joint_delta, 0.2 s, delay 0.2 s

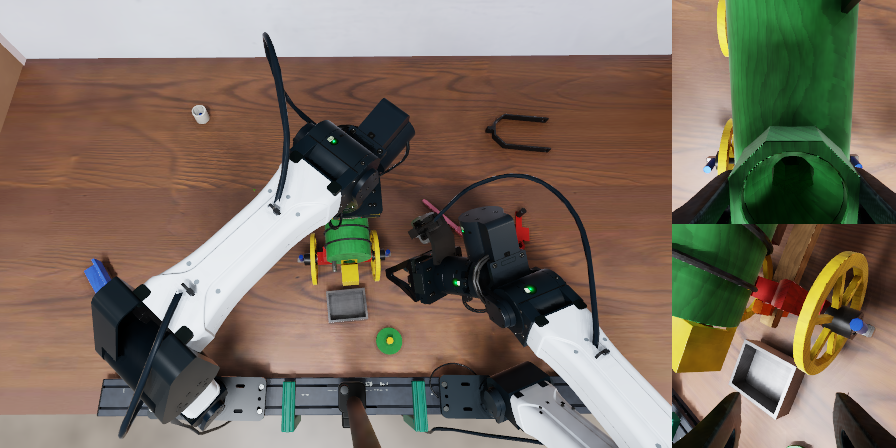R joints 22 61 33 -30 -31 11, 207 -81 137, 26 65 -72, 41 -75 -53, 40. L joints -40 104 97 -71 -7 -44, 303 14 204, 25 -2 -97, 6 -100 4, 52. Camera 56 27 794, 34 0 -94, 0 -100 0

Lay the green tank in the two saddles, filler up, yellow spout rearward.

R500500500500500500499 L492497466515485494484
